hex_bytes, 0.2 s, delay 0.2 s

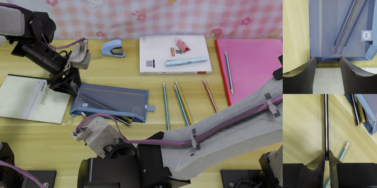R -48 557 211, -37 66 65, 69 -28 67, 6. L -196 566 426, 64 76 -8, -11 -1 -99, 42. Camera 590, 0 82 58, 100 0 0

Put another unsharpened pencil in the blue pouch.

8138838D484081C718FFF80080080080080080084C
